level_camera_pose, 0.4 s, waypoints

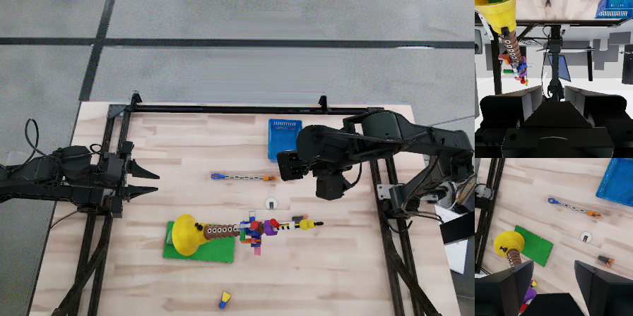R 133 717 302, -47 87 14, 86 41 30, 48. L -209 796 294, 97 24 -2, 2 0 100, 26. Camera 1045, 0 91 42, 100 0 0
R533679326453587514586541530048 L448699324597524498502500600026

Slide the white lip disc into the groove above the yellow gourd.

R527720329493600502600507503049 L448699324597524498502500600028
